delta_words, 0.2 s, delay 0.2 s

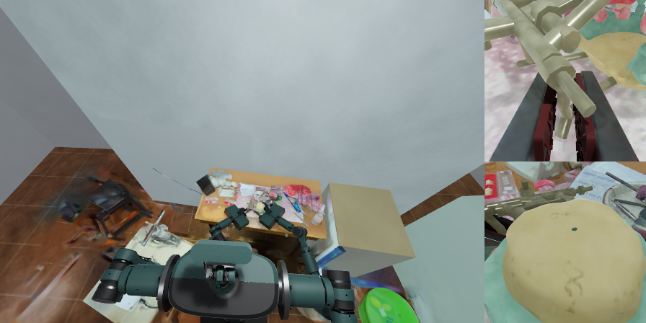R 108 1125 531, -67 33 66, 70 0 72, 74. L 40 1155 531, 73 34 59, 63 0 -78, 7. Camera 1177, 0 78 63, 100 0 0

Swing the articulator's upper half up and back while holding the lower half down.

R left 4 up 14 away 2 ccw 2 tipright 7 close 12 L down 2 tipaway 0 close 7
